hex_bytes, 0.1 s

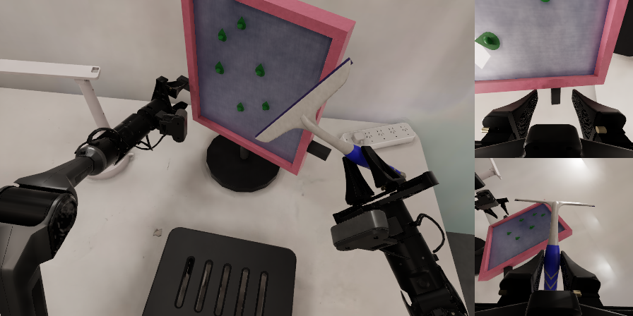R 209 410 298, -32 -22 92, 52 -85 -2, 28. L -116 597 623, 54 15 83, -8 99 -13, 62. Camera 805, 4 81 58, 100 -4 0

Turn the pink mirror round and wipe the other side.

800800800800800800FFF7CF7FE80F8117FE7FE611
